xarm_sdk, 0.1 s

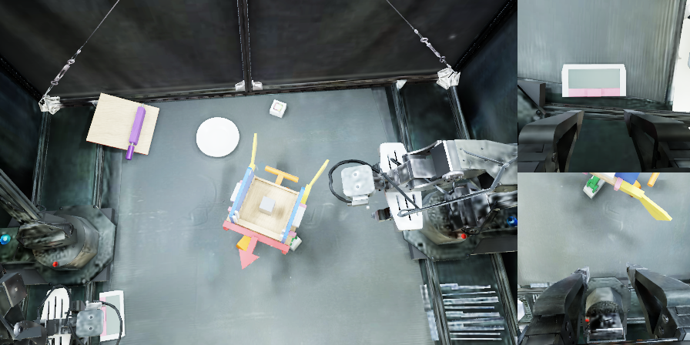R 2 -229 282, -1 23 -97, 100 2 0, 44. L -192 403 85, -3 -18 -98, -100 -9 4, 47. Camera -160 -4 981, 32 -1 -95, -7 -100 -1
right.set_servo_cartesian([1.8, -229.0, 282.3, -179.8, -13.4, 91.0])
right.set_gripper_position(551)
left.set_servo_cartesian([-192.0, 403.4, 84.6, 177.5, -9.9, -84.7])
left.set_gripper_position(585)

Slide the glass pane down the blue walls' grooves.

right.set_servo_cartesian([2.2, -227.8, 274.6, -179.9, -12.0, 91.0])
right.set_gripper_position(565)
left.set_servo_cartesian([-180.2, 405.2, 72.4, 180.2, -9.5, -84.6])
left.set_gripper_position(589)
